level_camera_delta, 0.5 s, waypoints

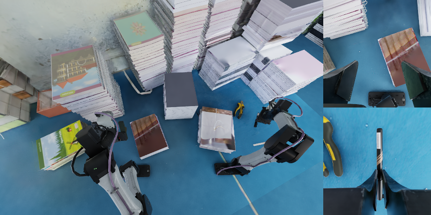R 672 866 334, 26 88 39, 83 0 -56, 9. L -244 619 196, -1 56 83, 100 -1 2, 87. Camera 921, -2 89 45, 100 2 0

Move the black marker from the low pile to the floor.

R570499511520507485491 L500500500
